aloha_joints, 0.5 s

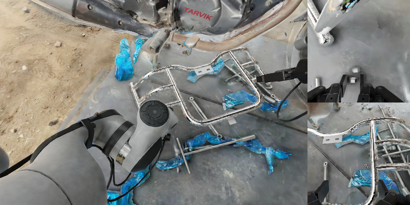R joints -20 -17 11 -151 52 142 -73, 484 -391 220, 39 38 -84, 45 -88 -18, 89. L joints 58 -31 -123 -141 -45 152 -28, 263 -4 14, 11 3 -99, -1 -100 -3, 28. Camera 76 -34 697, 47 6 -88, 13 -99 0
[1.009, -0.533, -2.154, -2.467, -0.785, 2.654, -0.486, 0.31, -0.341, -0.300, 0.189, -2.627, 0.901, 2.482, -1.271, 1.00]

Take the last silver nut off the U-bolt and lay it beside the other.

[1.050, -0.526, -2.189, -2.455, -0.828, 2.673, -0.447, 0.31, -0.341, -0.300, 0.189, -2.627, 0.901, 2.482, -1.271, 1.00]
